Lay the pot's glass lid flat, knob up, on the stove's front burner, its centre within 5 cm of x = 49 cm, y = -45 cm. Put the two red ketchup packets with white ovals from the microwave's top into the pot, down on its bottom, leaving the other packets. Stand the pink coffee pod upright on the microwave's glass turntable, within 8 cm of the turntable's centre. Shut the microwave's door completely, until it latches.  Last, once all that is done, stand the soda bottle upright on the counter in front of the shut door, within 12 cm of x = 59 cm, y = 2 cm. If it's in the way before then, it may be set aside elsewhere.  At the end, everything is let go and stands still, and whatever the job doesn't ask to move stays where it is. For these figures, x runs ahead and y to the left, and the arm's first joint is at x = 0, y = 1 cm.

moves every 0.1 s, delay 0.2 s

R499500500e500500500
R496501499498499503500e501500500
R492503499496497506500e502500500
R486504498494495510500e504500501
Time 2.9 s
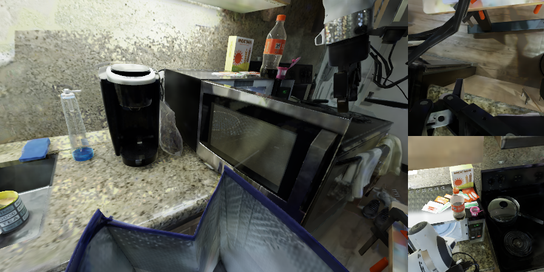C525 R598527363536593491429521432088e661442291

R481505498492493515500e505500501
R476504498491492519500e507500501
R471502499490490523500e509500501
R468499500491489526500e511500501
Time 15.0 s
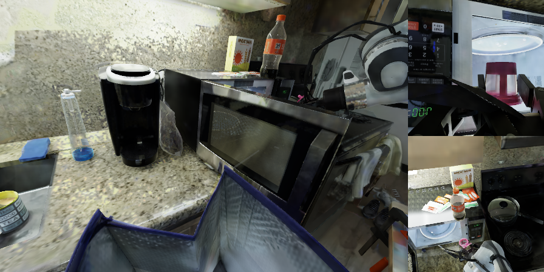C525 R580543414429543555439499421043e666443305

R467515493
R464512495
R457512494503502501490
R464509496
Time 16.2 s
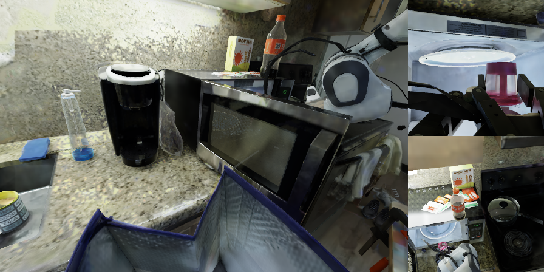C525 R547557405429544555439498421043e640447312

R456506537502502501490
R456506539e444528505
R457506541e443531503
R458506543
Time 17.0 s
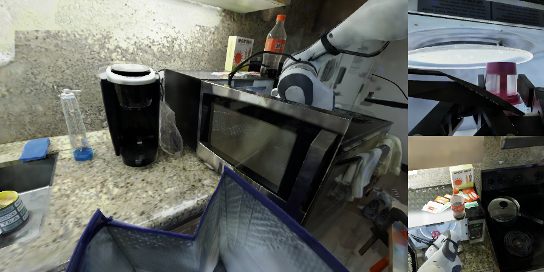C525 R528562421428542555438498421043e616459317

R480504527
R483501519
R485501516
R489500513
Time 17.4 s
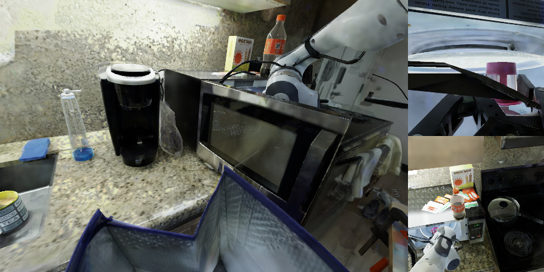C525 R522565428429543556438498422043e608465318

R491499513
R492499512e485513495
R493500512e485513495
R494500510
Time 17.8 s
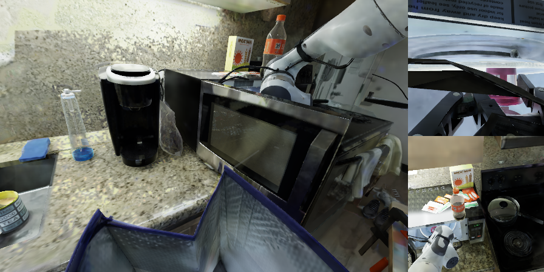C525 R520567430429543556438498422043e605469319

R494503507
R495505505
R496505504
R497505503
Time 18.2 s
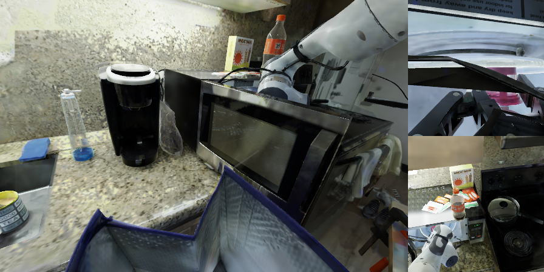C525 R519567432429543556437499422042e603470319

R498505503
R498505503
R498505502
R498505502
R498505502501500499533
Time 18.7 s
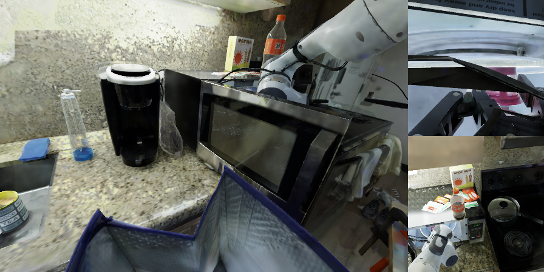C525 R518567432429542556437499422042e603471318

R499505502501501499533
R500505501500501499533
R499499502500501500525
R497489503501501502516
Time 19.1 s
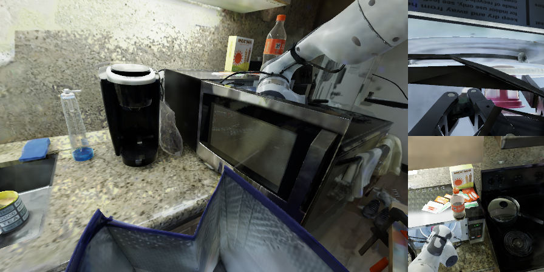C525 R519571432430544556437500422060e601473318

R500500500500500500507
R500500500
hold
hold
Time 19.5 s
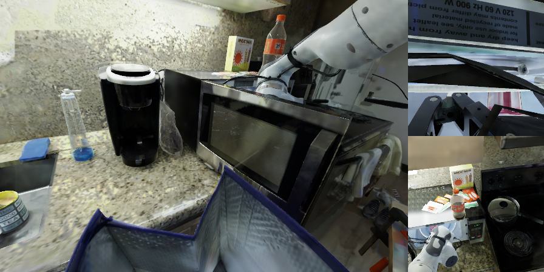C525 R518572432430544556438501422076e600474318

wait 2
R502494498500501501500
R502489496
R511480486500501502512
R521471476500501502512
R530466465500501502509
R535462458e541450472
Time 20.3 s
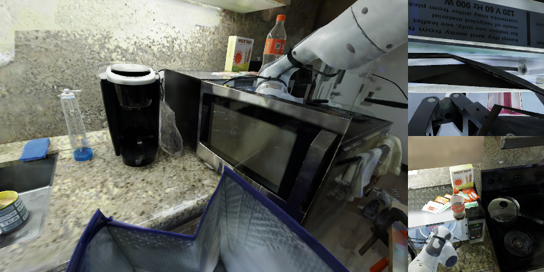C525 R519572432430544556438501422088e601472316

R538460454500501503500e547448471
R540463453500500504500
R541466453500499504500
R542469454500499504500
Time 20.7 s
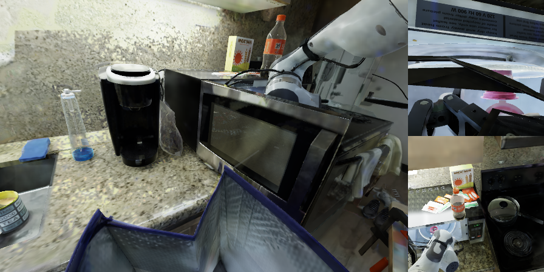C525 R527566422432545557437502423088e607464310

R546470460500497504500e567455491
R549471465499495504500e573458497
R544476469499495504500
R544483477498491503500
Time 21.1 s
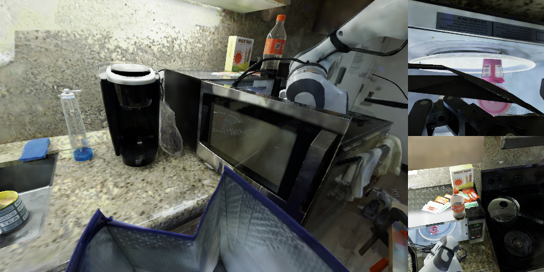C525 R539560414432545558437503423088e618455306

R545487484497489503500
R545488491497488503500
R545487497497488504500
R544488502496488504500
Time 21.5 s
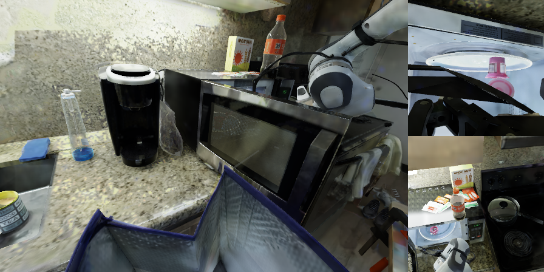C525 R552559413429548552443504418088e630449307

R544489504496487504500
R531490501497490504500
R530490502497491504500
R530490503497491503500
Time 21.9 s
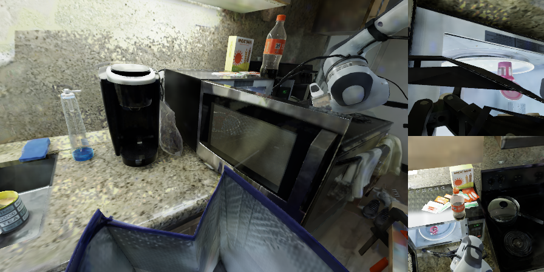C525 R566557417425550544451503413088e640446311

R536490507496491502500
R528490504497493503500
R529488507497495503500
R529486508497495502500
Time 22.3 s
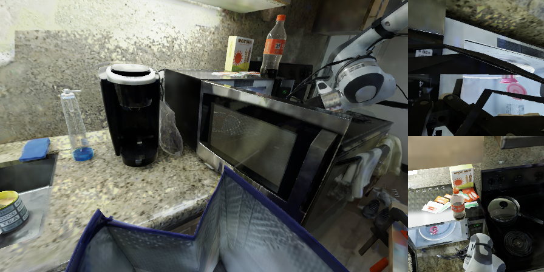C525 R576557421424554537457502410088e645446314

R534485512497495501500
R525485510498496502500
R526482512498498502500
R527482514498498501500
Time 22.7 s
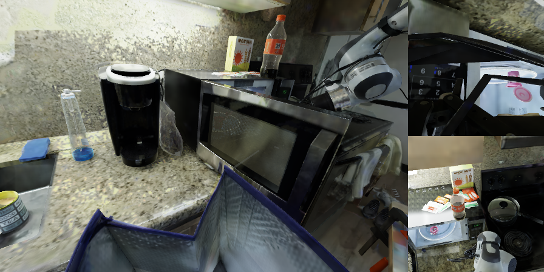C525 R587556425425557533460502408088e649445315

R532480517497499500500
R524481514
R525480514498500501500
R527480515497500500500
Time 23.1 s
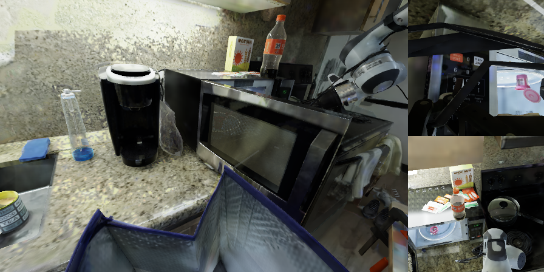C525 R595553430428561533460502408088e651445315

R532479518497500499500
R525481515
R526482516497500500500
R528483517496501499500
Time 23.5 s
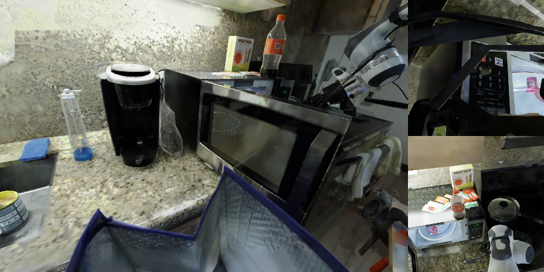C525 R605549437432566533458502409088e653445316

R533483521496502496500
R525487516497502497500
R525487518496503496500
R527486520495504495500
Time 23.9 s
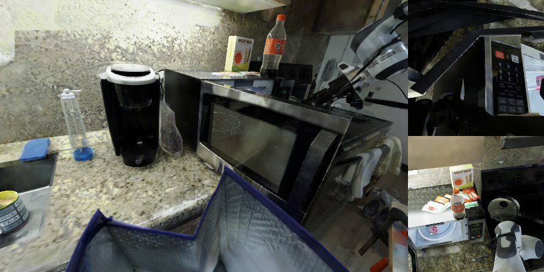C525 R614544443435569533455501410088e651446317

R531485523495505494500
R534482527494508492500e477508511
R535481529493510491500
R532481528493510492500
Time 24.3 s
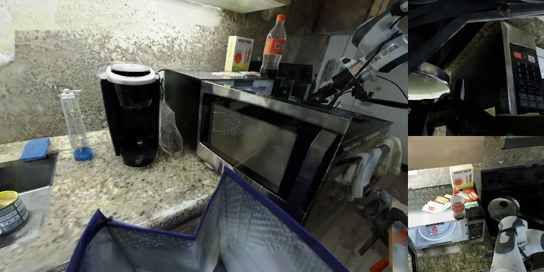C525 R622541449442574534450501413088e645447319

R531480529493511492500
R531481531492512492500
R530482529492512492500
R527482533491514492500
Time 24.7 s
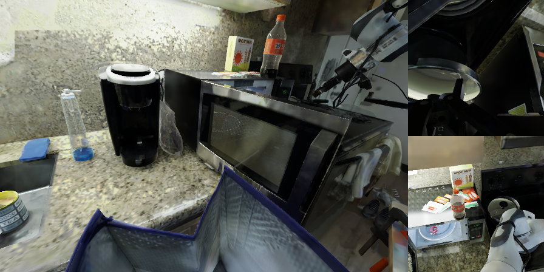C525 R631535458453581536440501420088e638450322

R524481537491515492500
R519485532492512494500
R510486536492514494500
R503486539493516495500
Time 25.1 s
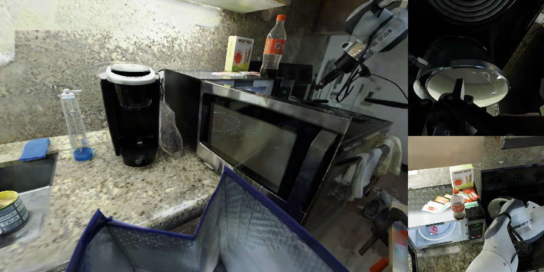C525 R637530466464586536430500429088e631455328

R500488532494513497500
R491489533496512498500
R485490533497513499500
R483488533497513500500
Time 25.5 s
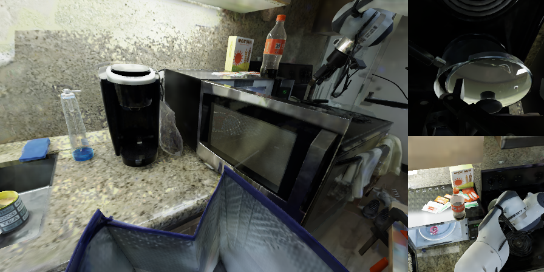C525 R636528476475590535419501441088e625463336

R478487534498513501500
R479488533499511501500
R481487530499510501500
R484487526500509502500
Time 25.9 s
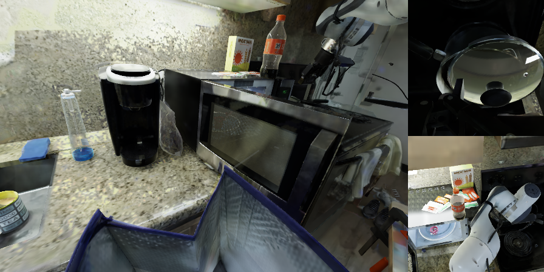C525 R627528484482592536412501452088e621470342

R488485523500507503500
R495484516500504503500
R498483514500503504500
R499482513501503504500
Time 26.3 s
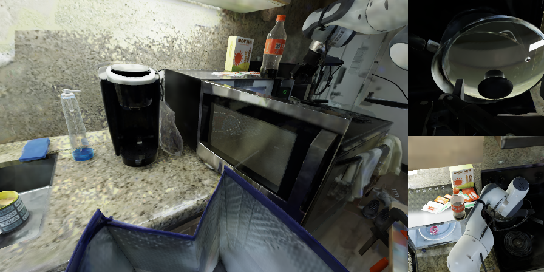C525 R621529490487592536409503460088e619476346

R498481512501503504500
R497481511501503504500
R496481511501502505500
R497481511501502505500
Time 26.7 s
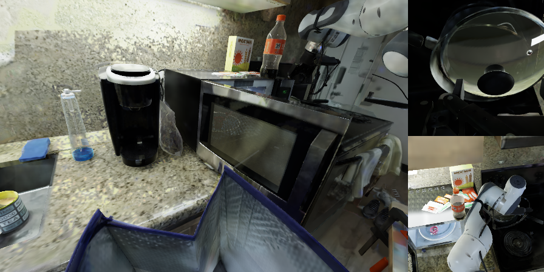C525 R620529492488592537407503463088e619479348

R498481511501502505500
R501481509501501504500
R502481507501500504500
R504481505501500505500
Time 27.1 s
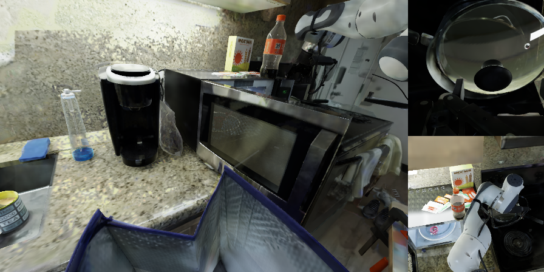C525 R617529494489592537406503465088e619481350

R504481504500500505500
R505480504500500505500
R504481503501499505500
R501486501501499504500
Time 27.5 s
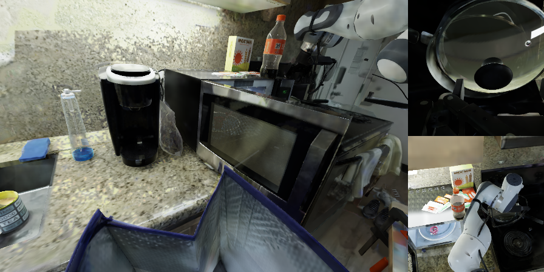C525 R618528495490592537406503466088e620481351

R497491498500499504500
R495496497500498503500
R496500497
R498502498
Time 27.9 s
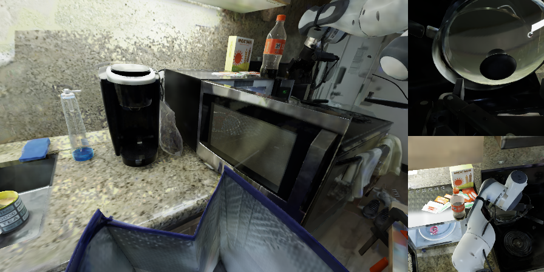C525 R619524496486592538406500466088e622480352

R501503499
R502503499
R503503499
R502502499
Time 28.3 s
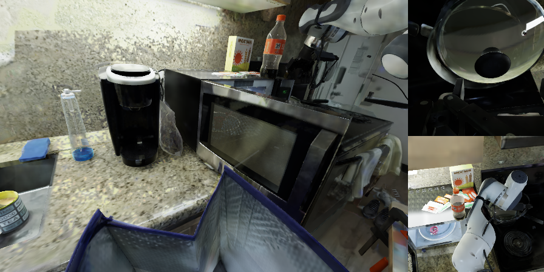C525 R618524496485591538406499465088e622480352

hold
hold
hold
hold
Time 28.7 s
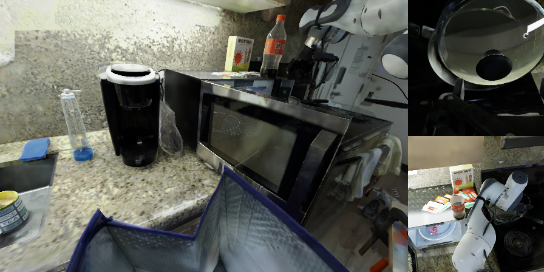C525 R618525495485592537406499465088e622480352

R498507504
R496515509
R494527515
R492538522
R496537523
R498536525501501497500
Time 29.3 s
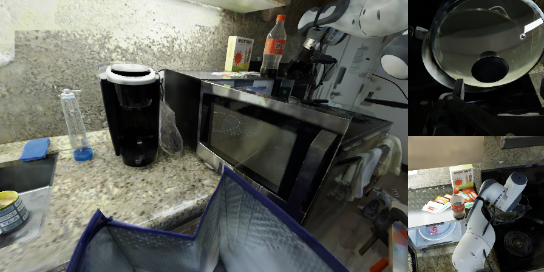C525 R616529496483591537407497464088e622481353

R499532525501501497500
R499525522
R500520520
R501513517
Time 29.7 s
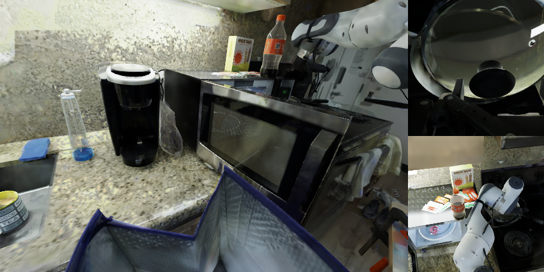C525 R614538499484592536407498464088e621486355

R501508514
R501505513
R501504511
R501504511501502499460
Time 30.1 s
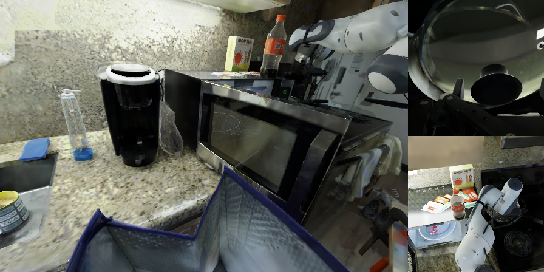C525 R614541501484592537407498464088e622488357

R501504511501502499460
R501504510501502499460
R500503508501501499460
R499501505501500499460
